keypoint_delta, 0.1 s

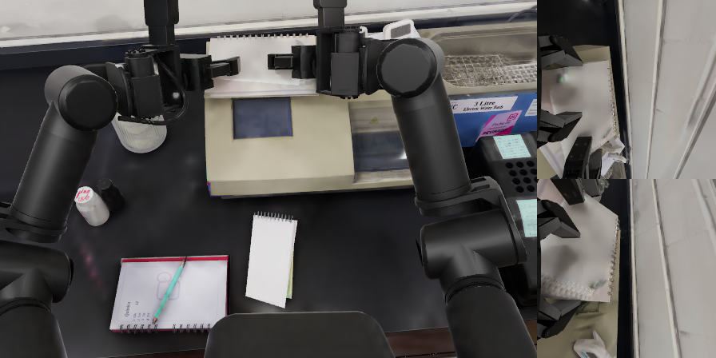R 32 617 666, -35 62 70, 94 22 27, 86. L -106 612 657, 47 50 73, 88 -28 -37, 68. Camera 859, -2 84 55, 100 3 0

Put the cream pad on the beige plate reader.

R483501531500504492489504493 L499500530504501492516504493
